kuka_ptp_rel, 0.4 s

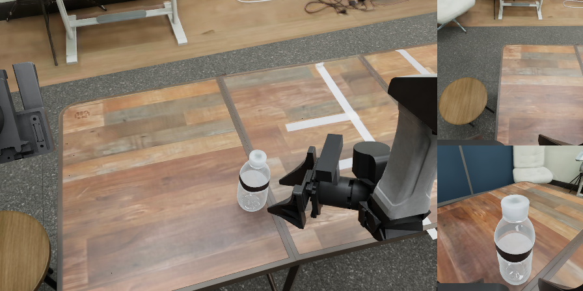R joints -3 129 26 76 -51 -20, 348 -145 69, 60 75 -28, 77 -63 -3, 73. L joints 1 72 72 -42 0 -1, 333 251 355, 74 0 -67, 1 -100 1, 74. Camera -28 86 716, 63 -17 -76, -27 -96 0

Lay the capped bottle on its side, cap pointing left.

R: PTP_REL {A1 3.65, A2 1.22, A3 3.52, A4 -0.34, A5 4.01, A6 2.05}
